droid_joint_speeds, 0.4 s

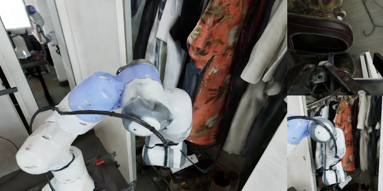R joints -45 44 19 -130 -78 175 -32, 478 -98 -100, 16 6 -99, -96 25 -14, 67. Camera 8 -481 737, 48 69 -54, 82 -57 0

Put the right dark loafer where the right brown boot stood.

[0.00, 0.00, 0.00, 0.01, -0.02, 0.00, 0.01, 0.20]
